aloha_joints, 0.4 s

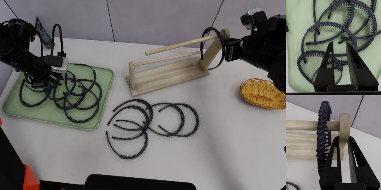R joints 8 109 -95 15 15 -8, 501 -218 216, 78 36 -51, 42 -91 0, 11. L joints 6 115 -107 72 -17 90, 362 317 107, 14 -28 -95, -99 -10 -12, 17. Camera 67 -3 657, 44 5 -89, 11 -99 0
[0.097, 2.007, -1.863, 1.252, -0.305, 1.576, 0.18, 0.135, 1.909, -1.654, 0.256, 0.253, -0.140, 0.12]

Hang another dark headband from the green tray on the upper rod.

[0.351, 2.117, -1.987, 1.390, -0.241, 1.863, 0.18, 0.135, 1.909, -1.654, 0.256, 0.253, -0.140, 0.00]
